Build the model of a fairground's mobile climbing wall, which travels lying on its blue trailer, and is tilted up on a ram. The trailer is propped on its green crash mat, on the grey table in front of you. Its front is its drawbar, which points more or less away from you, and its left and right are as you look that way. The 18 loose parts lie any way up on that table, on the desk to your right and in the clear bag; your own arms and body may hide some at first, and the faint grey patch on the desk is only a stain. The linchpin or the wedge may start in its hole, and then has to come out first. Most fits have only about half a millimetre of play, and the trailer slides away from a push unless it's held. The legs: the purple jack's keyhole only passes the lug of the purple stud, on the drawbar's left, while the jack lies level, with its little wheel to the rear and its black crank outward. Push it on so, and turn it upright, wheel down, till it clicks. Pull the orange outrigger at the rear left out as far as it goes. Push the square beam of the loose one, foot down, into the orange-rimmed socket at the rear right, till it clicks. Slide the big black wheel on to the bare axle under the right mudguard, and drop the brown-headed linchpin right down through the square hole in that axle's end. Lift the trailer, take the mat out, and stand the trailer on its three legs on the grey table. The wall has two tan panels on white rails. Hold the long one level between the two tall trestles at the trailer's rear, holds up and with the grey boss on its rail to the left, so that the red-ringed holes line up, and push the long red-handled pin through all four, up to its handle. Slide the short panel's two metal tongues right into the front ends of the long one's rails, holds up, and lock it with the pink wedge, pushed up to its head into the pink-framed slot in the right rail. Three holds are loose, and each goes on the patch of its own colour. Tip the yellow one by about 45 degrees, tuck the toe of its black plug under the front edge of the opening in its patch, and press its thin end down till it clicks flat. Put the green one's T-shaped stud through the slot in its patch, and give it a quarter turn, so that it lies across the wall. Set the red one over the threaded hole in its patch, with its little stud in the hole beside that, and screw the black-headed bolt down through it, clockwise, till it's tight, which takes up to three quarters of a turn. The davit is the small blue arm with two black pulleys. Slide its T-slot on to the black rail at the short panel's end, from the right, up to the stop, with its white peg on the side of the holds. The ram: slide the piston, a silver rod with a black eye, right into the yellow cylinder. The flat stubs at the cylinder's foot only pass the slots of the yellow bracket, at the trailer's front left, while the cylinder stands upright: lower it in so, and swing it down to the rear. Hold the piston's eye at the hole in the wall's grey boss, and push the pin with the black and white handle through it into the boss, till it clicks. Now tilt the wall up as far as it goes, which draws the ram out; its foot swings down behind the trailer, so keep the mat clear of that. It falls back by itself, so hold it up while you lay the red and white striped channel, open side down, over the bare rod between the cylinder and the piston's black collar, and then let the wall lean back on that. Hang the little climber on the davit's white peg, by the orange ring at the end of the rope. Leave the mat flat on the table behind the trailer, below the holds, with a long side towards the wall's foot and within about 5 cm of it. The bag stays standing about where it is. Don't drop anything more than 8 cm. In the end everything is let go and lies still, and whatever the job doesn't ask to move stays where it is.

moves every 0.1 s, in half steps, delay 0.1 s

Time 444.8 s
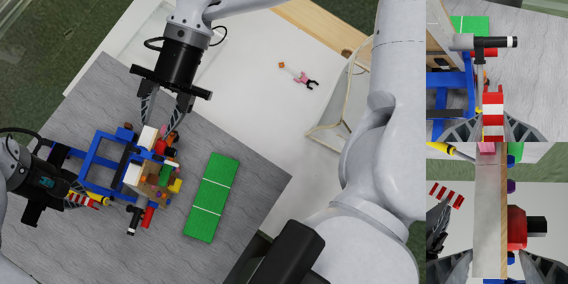C577 R478706299469536412593492464034e565642346 L446727274549585482467499406015e447629230

hold
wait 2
L509512501
L518522503
L533538502501498498490
L543546502e484528488
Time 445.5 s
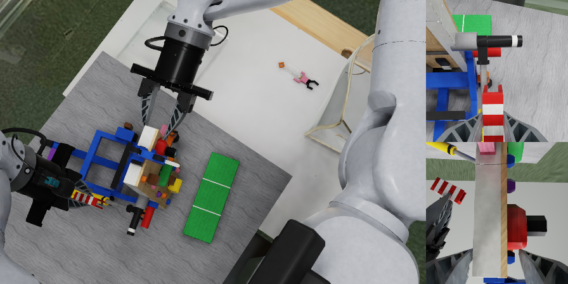C577 R478706299468536412593493464034e566642346 L448730275549586483468500405015e446630230

L538540498e482532484
L534528505
L518516503
L508506499
hold
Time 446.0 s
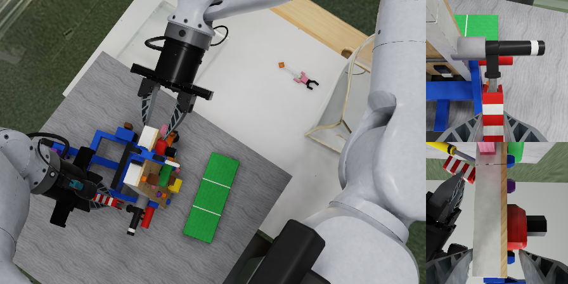C577 R479706299468536412593493464034e566642346 L454737275550585484468500405015e444634229

hold
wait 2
L500500500496498495490
L500500497495496489490
L497502498497498493490
hold
